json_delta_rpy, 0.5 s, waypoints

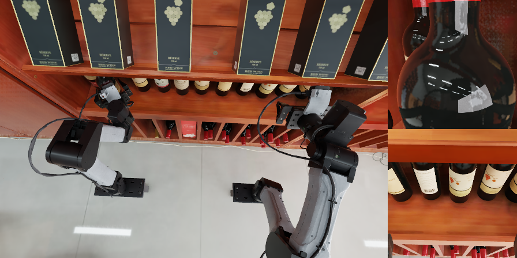R 277 -338 305, 84 3 -55, 3 -100 -1, 98. L 405 364 160, 83 56 0, 56 -83 2, 97. Camera -10 -14 837, 33 0 -94, 5 -100 1

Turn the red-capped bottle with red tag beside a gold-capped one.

{"right": {"position": {"x": 0.0, "y": 0.0, "z": 0.3}, "rotation": {"roll": 0.0, "pitch": -0.1, "yaw": 0.0}}, "left": {"position": {"x": 14.6, "y": 7.0, "z": -0.8}, "rotation": {"roll": 0.5, "pitch": 0.8, "yaw": 2.5}, "grip": 1.00}}
